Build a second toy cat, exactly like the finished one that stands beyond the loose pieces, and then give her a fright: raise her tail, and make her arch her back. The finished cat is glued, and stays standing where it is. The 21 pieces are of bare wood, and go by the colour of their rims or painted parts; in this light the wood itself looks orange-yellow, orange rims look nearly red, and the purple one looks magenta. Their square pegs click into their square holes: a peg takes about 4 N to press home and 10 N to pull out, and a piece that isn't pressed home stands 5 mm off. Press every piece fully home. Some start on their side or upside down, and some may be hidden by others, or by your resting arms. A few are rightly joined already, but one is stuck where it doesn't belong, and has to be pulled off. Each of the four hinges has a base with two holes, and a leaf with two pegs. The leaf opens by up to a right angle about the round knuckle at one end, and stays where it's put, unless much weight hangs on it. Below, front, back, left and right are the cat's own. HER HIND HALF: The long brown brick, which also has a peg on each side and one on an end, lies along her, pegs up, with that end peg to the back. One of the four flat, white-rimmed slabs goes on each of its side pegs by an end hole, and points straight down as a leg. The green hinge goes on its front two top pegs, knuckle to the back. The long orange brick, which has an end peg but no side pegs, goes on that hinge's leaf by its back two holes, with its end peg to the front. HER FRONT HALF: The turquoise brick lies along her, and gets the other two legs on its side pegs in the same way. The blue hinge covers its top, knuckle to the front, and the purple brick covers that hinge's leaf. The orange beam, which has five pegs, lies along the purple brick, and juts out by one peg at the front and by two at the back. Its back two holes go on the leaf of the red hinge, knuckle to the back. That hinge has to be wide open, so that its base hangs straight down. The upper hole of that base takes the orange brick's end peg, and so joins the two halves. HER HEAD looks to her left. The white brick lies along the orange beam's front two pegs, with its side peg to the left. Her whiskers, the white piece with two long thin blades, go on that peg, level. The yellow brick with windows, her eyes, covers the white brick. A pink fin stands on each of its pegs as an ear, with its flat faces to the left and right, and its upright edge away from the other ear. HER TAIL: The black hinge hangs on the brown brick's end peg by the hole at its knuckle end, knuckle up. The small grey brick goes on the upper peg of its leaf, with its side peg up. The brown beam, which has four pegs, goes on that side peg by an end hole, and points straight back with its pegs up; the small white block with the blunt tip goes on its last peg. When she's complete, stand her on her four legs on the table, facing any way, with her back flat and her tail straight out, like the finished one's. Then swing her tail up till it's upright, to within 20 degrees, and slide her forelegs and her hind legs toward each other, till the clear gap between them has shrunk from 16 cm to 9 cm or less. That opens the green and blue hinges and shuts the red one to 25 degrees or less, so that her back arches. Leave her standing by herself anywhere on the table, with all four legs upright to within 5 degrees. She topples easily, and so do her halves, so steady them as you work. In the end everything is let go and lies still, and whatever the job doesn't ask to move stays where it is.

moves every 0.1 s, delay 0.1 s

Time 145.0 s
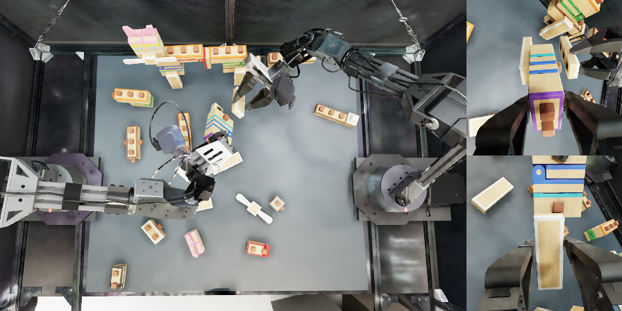C583 R503685301429550450429445545031 L496673281520568571571441537031

L506512504501498503490
L505513504501498503490
L505513505501498502490
L505513504501499503490
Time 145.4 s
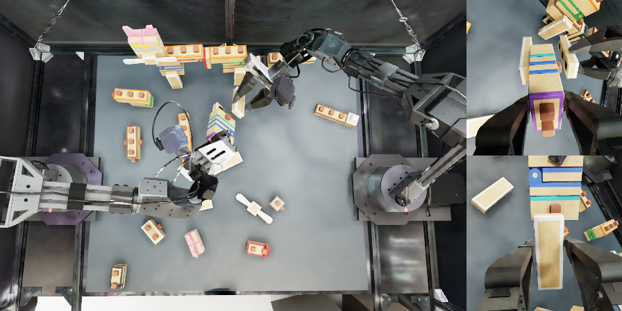C583 R503685301429550450429445545031 L497674281519567571571441537031

L505513505501499503490
L505512505
L505513505
L505513505501498503490
